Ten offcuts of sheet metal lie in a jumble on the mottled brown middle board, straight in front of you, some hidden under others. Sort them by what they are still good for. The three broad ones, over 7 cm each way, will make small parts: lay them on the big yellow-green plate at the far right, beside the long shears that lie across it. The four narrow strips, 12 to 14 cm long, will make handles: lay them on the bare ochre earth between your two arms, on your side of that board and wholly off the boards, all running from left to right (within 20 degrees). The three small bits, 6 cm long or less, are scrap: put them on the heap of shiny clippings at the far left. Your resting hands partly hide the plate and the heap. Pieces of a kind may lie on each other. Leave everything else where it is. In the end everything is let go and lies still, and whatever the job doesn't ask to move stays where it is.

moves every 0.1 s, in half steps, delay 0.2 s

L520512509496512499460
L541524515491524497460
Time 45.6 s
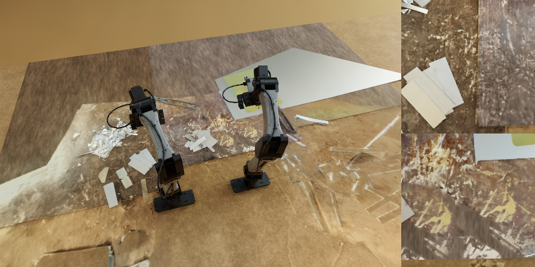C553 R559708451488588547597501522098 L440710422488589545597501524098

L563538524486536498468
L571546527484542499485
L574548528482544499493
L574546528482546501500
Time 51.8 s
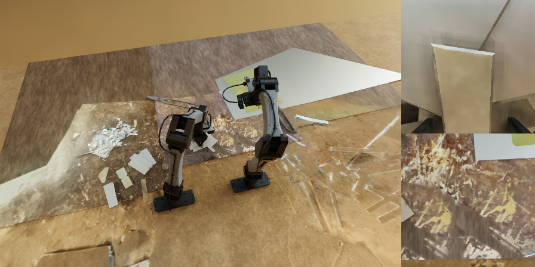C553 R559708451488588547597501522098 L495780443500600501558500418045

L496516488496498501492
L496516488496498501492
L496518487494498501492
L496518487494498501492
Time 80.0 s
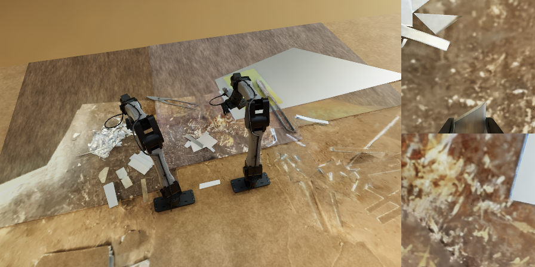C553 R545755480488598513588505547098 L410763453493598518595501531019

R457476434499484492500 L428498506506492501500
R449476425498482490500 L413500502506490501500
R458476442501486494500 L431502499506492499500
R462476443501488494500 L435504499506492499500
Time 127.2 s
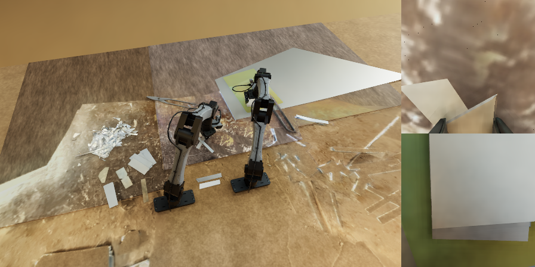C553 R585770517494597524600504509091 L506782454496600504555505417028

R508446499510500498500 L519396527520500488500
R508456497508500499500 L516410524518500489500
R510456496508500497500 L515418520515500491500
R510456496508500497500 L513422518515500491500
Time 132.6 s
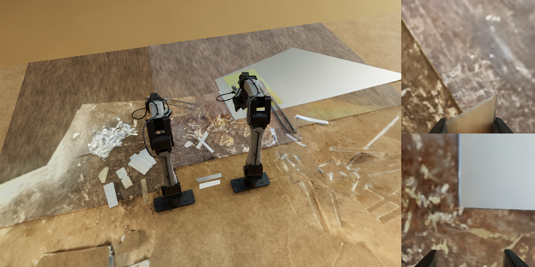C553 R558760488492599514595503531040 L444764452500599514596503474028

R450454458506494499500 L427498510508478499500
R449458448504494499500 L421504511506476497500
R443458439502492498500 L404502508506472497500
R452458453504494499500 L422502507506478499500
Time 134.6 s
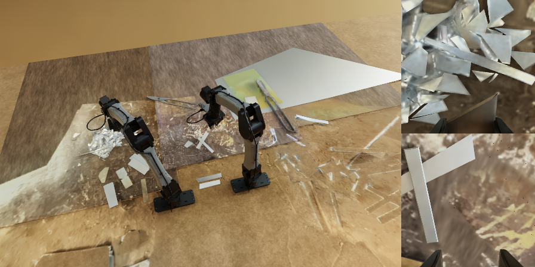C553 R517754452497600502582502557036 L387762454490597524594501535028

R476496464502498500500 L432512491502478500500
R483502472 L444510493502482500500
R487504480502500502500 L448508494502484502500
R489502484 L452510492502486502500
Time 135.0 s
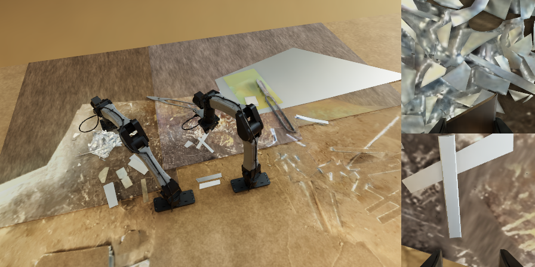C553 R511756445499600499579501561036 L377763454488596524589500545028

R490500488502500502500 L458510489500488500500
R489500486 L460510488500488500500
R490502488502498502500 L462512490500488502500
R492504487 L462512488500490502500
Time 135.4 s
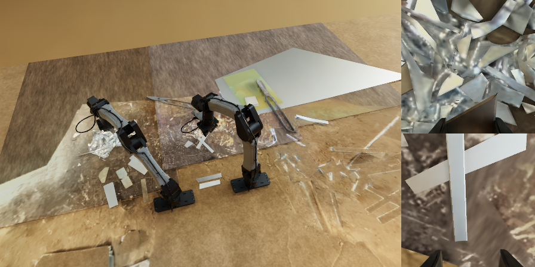C553 R510759443499600499579501562036 L372762455486596525587500549028

R492504487500498500500 L464512488500490500500
R492500489 L467512487498492500500
R492498491 L471514487498492500500
R494496491 L478514488
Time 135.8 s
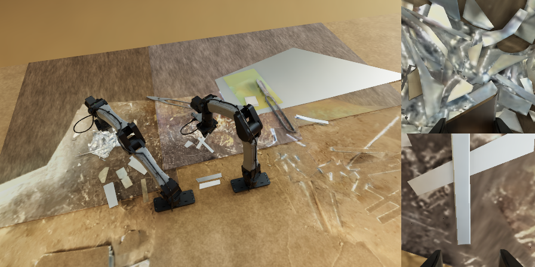C553 R509760442499600499578501563036 L370762455485596525585499552028

R495496493 L480512487
R497496494 L480512487
R499496496 L480512487
R500496498 L482510489
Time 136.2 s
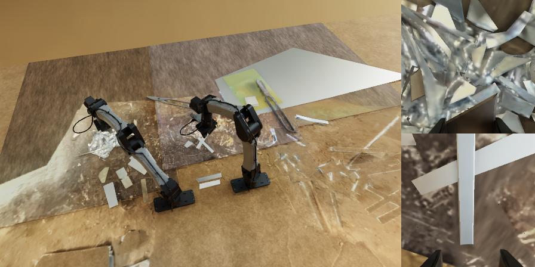C553 R508760442499600499577501563036 L369763455485596525585499553028

R500496498 L488508492
R500494500 L495502497
R500494500
R500494500
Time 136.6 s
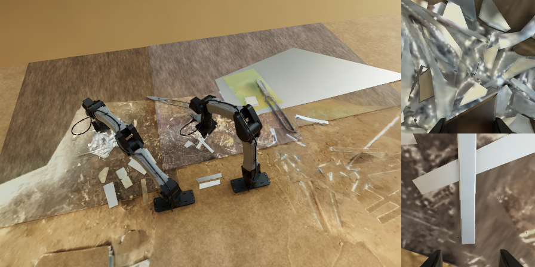C553 R508761441499600499578501563036 L367764454485596524584499555028

R498494500
R500494500
R500494500
R500494500
R500518498
R501540494
R504568489
R506580487
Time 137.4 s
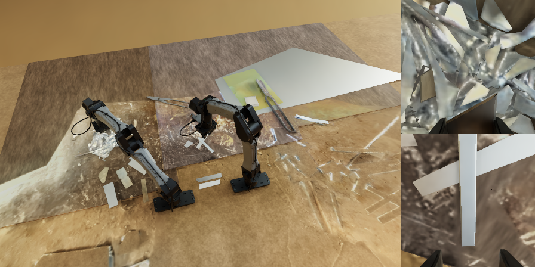C553 R508762441499600500578501563036 L367764454485596524584499555028

R506566489
R507566491
R505574493
R507568491495502495500
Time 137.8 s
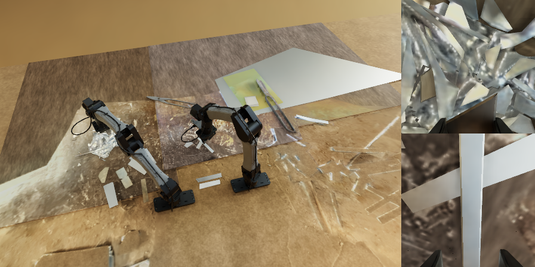C553 R508772440497600501578502563036 L367764454485596524584499555028

R508558488493502493500
R507540493495500495500 L495520507
R505532495495500495500 L490542514
R505530495495500495500 L487562520
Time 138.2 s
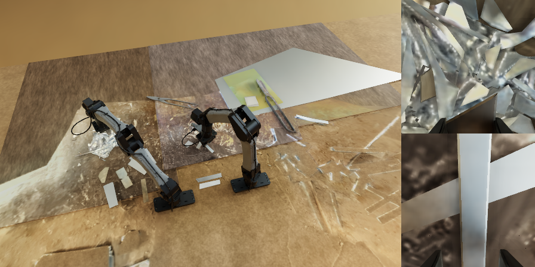C553 R508779440496600502578502563036 L367764454485596524584499555028

R505528495495500495500 L489576520
R505526495495500495500 L494566511
R505526495495500495500 L497550505
R505526495495500495500 L502530500
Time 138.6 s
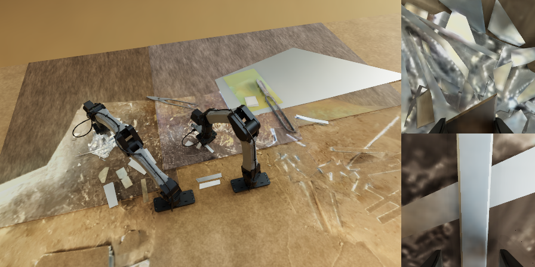C553 R508780440496600502578502563036 L364771456484596525583500555028

R505520495495500495500 L507524495
R504510497 L506510497
R502508500 L504500497
R502508500498500498495 L504498499500500500514
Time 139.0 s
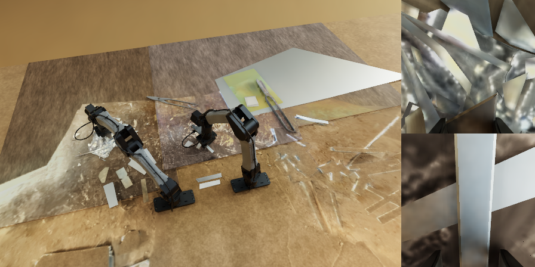C553 R508782439498600500578501563036 L363778457485596524583499555028

R502508500498500498495 L504498499500500500512
R502508500498500498492 L504498499500500500506
R502508498498500498492 L504494499
R502508498498500498492 L502490500
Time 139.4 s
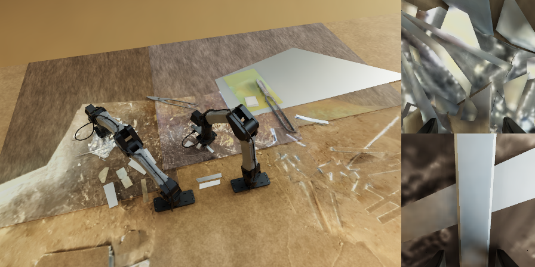C553 R508782440498600501578501563030 L363779456485596524583499555040

R504508497498500498492 L500486502
R504508497498500498492 L498482502
R503508495498500498492 L498482502
R503508495498500498493 L498484502
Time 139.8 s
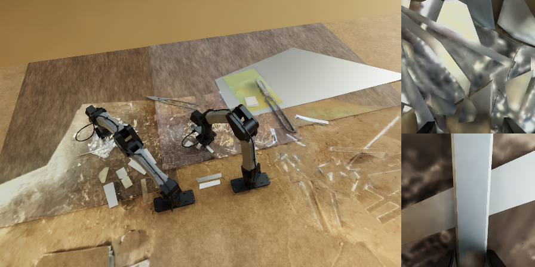C553 R508782440498600501578501563018 L364780456486596523583499555040

R505508495498500498493 L498488502
R505508495498500498495 L500494502
R503508495498500498506
R502496500500500502500 L505478495
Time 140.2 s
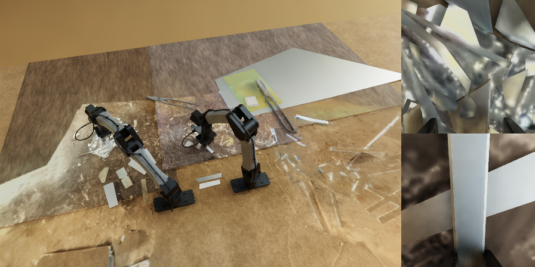C553 R508782440498600501578501563016 L364778456485596524583499555040

R498482502505500505500 L508456488
R493470507508500509500 L511430482
R488456512512500512500 L511412482
R486450514512500514500 L502416488505502505500
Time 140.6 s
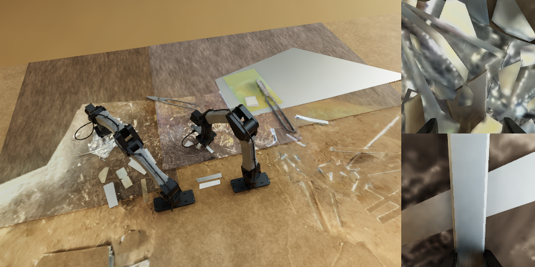C553 R508782440498600501578501563016 L365776455486597522583499555040

R479428522517500515500 L498418490505502507500
R474408527519500519500 L500422488505502505500
R477400522517500515500 L497448492505502503500
R481402521515500516500 L492472499505502505500
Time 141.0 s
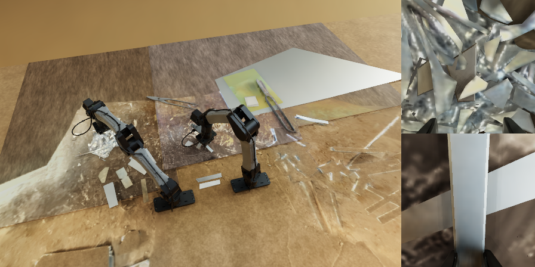C553 R508780440496600502578501563016 L368763452487597522583499555040

R483412517514500514500 L494500501
R486424514512500512500 L497508496
R488430512512500510500 L497504496
R490432512512500510500 L497502496
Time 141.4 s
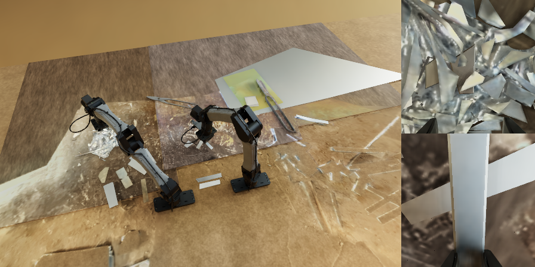C553 R507773440495600503578502563016 L368758452484596524583500555040

R490432512512500512500
R490432512512500512500 L496502499
R489432510512500510500 L496502499
R488438512512500512500 L496502499
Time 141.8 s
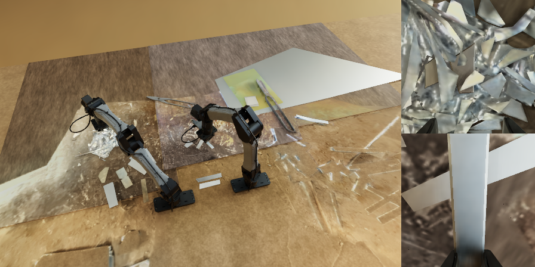C553 R508771440497600502578501563016 L368758452484596524584500555040

R486442514512500512500 L498506498
R486446514512500512500 L497510496
R485446517512500514500 L497510496
R485448517512500514500 L500510498
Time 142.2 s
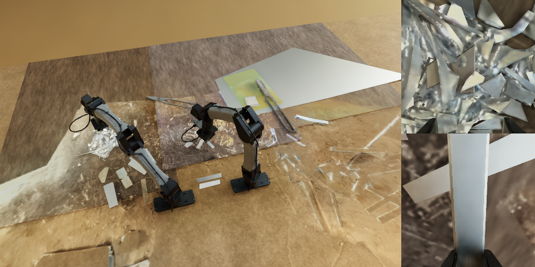C553 R509769439497600501578501563016 L368757452484595525584500554040

R486448514512500512500 L500510498
R488456512512500510500 L502508500
R493474507507500507500 L502508500
R498492502 L502508500
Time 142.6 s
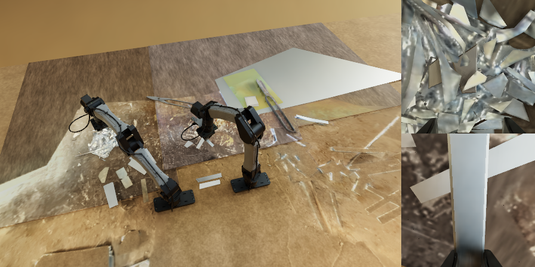C553 R508765440494600505578502563016 L367757452484595525584500555040

L502508500
L500506500
hold
hold
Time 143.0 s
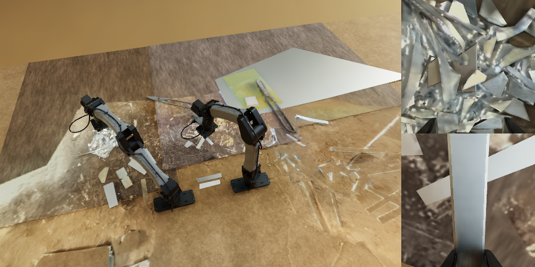C553 R507763441492599507578502563016 L368757452484596524584500555040

R502500477500484498500 L526500500498498498524
R503500455498470498500 L552498497495494497524
R507500442497462496500 L582486490495492497511
R514508437495460495500 L593454499500490502500
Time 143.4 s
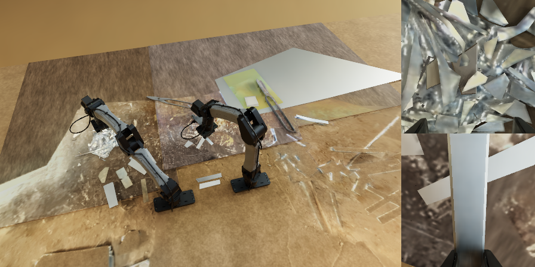C553 R507762440492599507576502564016 L368761451486596523584499555057

R514514439493460493500 L600440506503490504500
R514516439493460493500 L598446506501490504500
R514516439493460493500 L593462501498488500500
R514516439493460493500 L593472497498486500500
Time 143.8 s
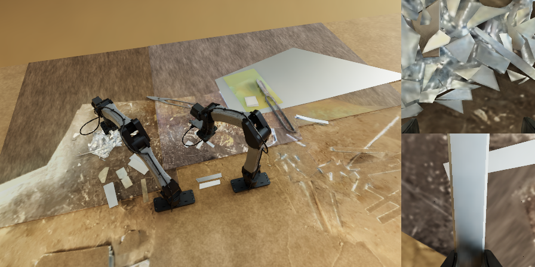C553 R507760433491599506563501577016 L382760449488597519582499557063

R514516453493470493500 L565474499500488502500
R514518453493470493500 L567468499500488502500
R514520449493470493500 L573468498500486502500
R514520441493464493500 L589468497500486502500
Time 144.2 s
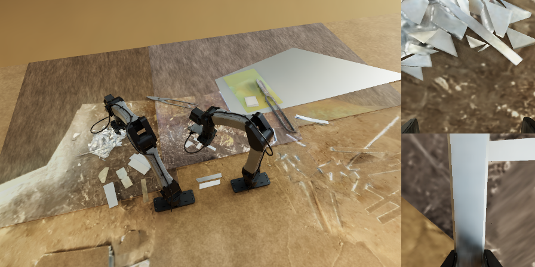C553 R507760426492600505550500587016 L396759449490598515580499560063

R514518453493472495500 L569468501502490502500
R517520455495472493500 L567470499502488502500
R516522449493470493500 L574474494500486502500
R517524442493464493500 L590474493498486500500
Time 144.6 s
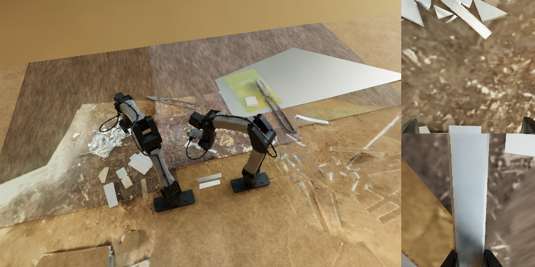C553 R507760421492600503537500593016 L407757448490599513578500562063

R517520457495472493500 L570472496500490502500
R517522457495472493500 L568474493500488502500
R516524453495470493500 L573476488498486500500
R519528444494466491500 L591478487498486498500
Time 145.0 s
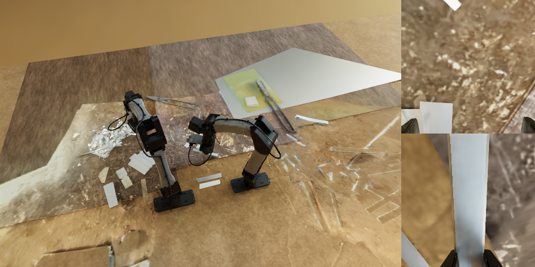C553 R508761415493600502523499597016 L419756448491599511576500565063

R517524459495474493500 L570476492500488500500
R518526461495474493500 L567476491500488500500
R517530459497470492500 L573478488498486500500
R516534451497464492500 L591478487498486498500
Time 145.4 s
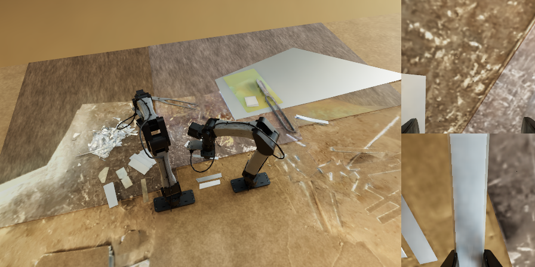C553 R508763409495600501510500600016 L430755448492599508574500568063

R514528463497474492500 L569480488500488500500
R514530465497474492500 L567480487500486500500
R514536463497470494500 L573480486500486500500
R517542459497466492500 L591480485500486498500
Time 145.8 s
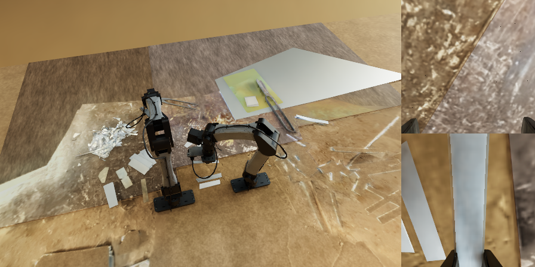C553 R508765403496600500496500600016 L442754447494600505571501570063

R519534468499474492500 L569480487500488500500
R517524481499484494500 L567480487500486498500
R517518491499490494500 L573482486500484498500
R515518493499494494500 L589480487499486496500
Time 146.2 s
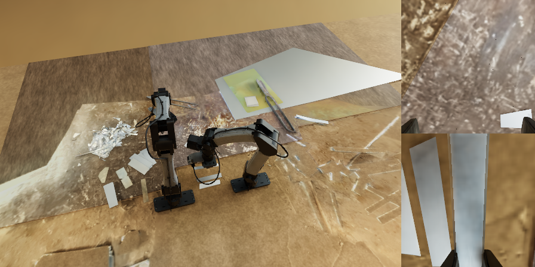C553 R508768398497600499483500599016 L453753446494600503569501572063

R515518493499494494500 L569480490502488498500
R517518493499494494500 L567486491501486496500
R513514496499496494500 L572492492503486495500
R508508499 L580498491501488494500
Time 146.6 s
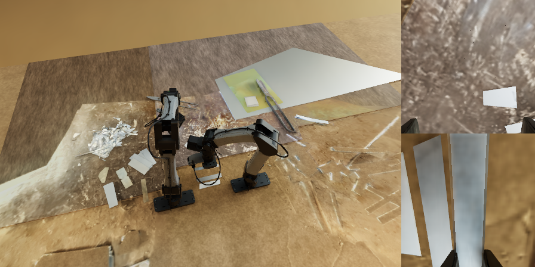C553 R509769398498600499481501598016 L465753445495600500566503575063

R502504500 L571500488499488494500
R502504500 L553512487497488494500
L538522488497488496500
L531526489497490496500
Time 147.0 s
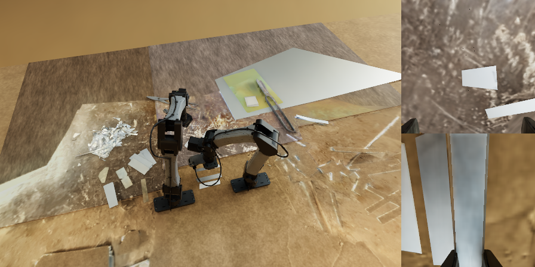C553 R510770398499600499479501598016 L475753445497600500564502577063

L527524489497492496500
L525520490497494496500
L523520490495496497500
L523520490495496497500
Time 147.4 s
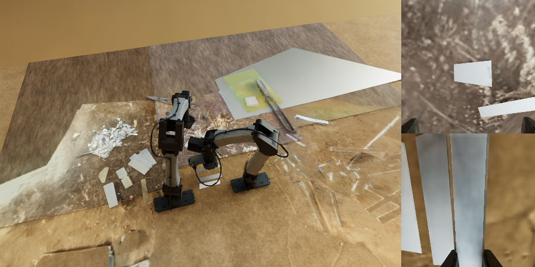C553 R510770398499600499479501598016 L478756444498600500561501579063

L523520492
L523522490
L521518490
L516516489
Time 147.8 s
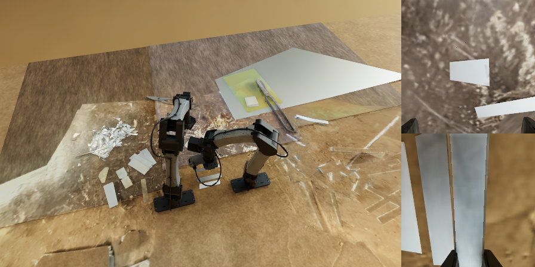C553 R510771398500600499479501598016 L479758444499600500560501580063

L515514491
L513512492
L513512492
L513512492
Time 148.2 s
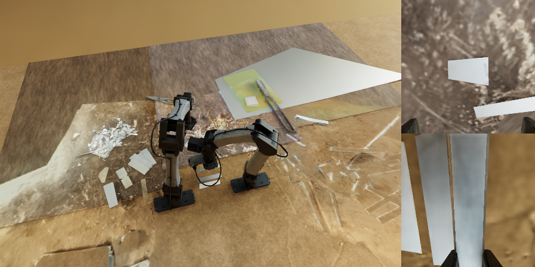C553 R510771398500600499479501598016 L480759444499600500559501580063

L511510492
L508506497
L504502497
hold
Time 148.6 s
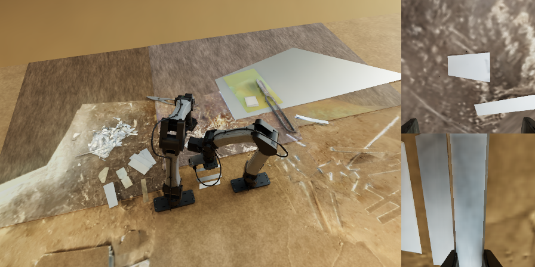C553 R510771398500600499479501598016 L481760443499600498559502580063

hold
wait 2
L500522500
L498546498
L497568492
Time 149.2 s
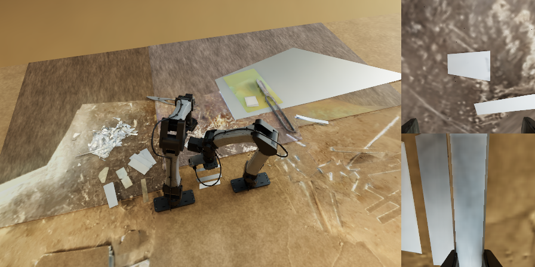C553 R510771398500600499479501598016 L482761443499600498559502581063

L496578488
L496564488
L496558490
L497558496
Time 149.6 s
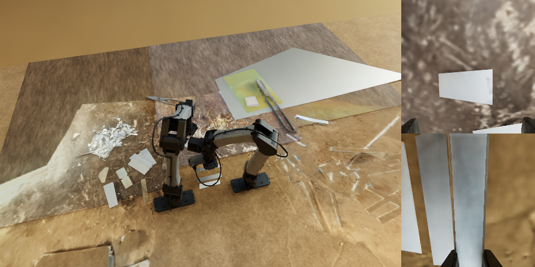C553 R510771398500600499479501598016 L482772443500600499559501581063

L497548496
L496536490
R500520500 L497518496
R500542500 L498510500
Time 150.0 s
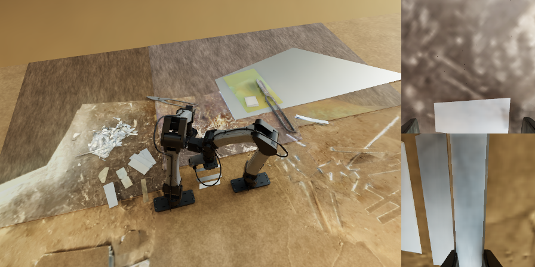C553 R510771398500600499479501598016 L481781442499600498559502581063

R508558497 L498508500
R512562496 L498510500
R510550496 L498510500
R508536497 L498510498
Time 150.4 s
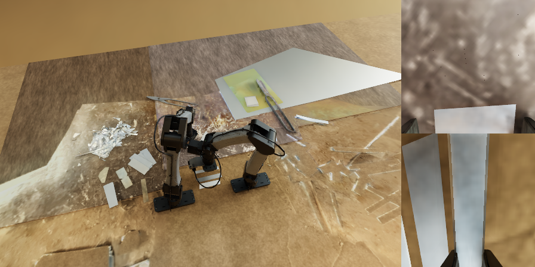C553 R509778398498600499479501598016 L481782442499600498559502581063

R506520497 L498510498
R504514499 L498510498
R504508499 L498510498
R504504497 L498510498
